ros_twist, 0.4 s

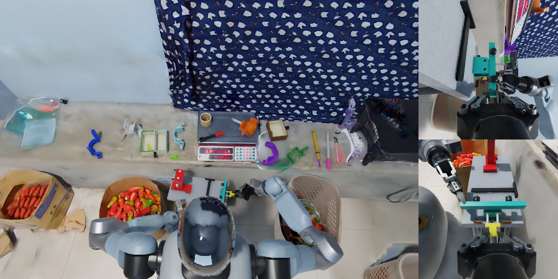R 401 -132 -72, 8 64 -77, 99 -13 -1, 16. L 342 -58 -43, 40 -91 -13, -2 -15 99, 17. Camera -88 -12 1334, 52 2 -85, 4 -100 0

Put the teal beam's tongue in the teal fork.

right_twist: {linear: {x: 0.002, y: 0.024, z: 0.003}, angular: {x: 0.00, y: 0.00, z: 0.00}}
right_gripper: {position: 0.000}
left_twist: {linear: {x: 0.000, y: 0.000, z: 0.000}, angular: {x: 0.00, y: 0.00, z: 0.00}}
left_gripper: {position: 0.000}
